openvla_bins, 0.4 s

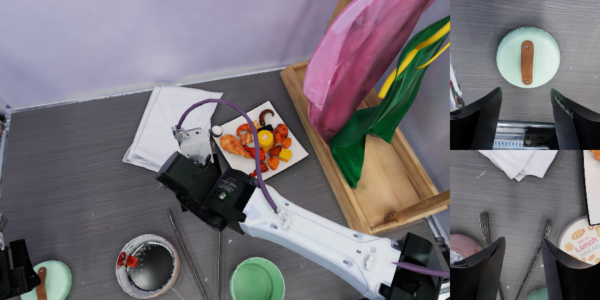R -57 93 656, -24 -12 96, 94 -28 20, 45. L -431 278 605, -8 16 98, 96 -24 11, 57. Camera 769, 0 -43 -90

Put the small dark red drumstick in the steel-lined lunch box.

186 96 167 118 173 200 132 128 128 128 128 128 128 168
